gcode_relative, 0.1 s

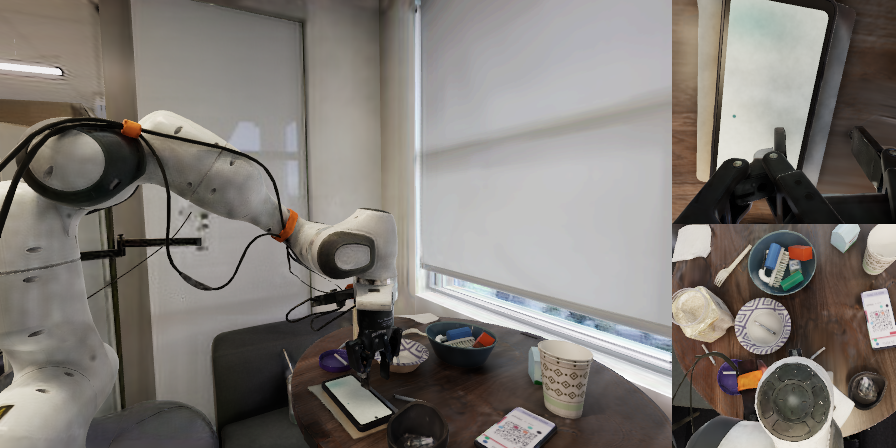R 517 -7 49, 0 1 -100, 98 19 0, 52. Camera 163 -556 411, 44 90 -7, 90 -44 -2

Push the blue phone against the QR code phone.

G91 G1 X-0.2 Y-0.4 Z-8.8 A0.0 B-0.1 C0.3 S87.6
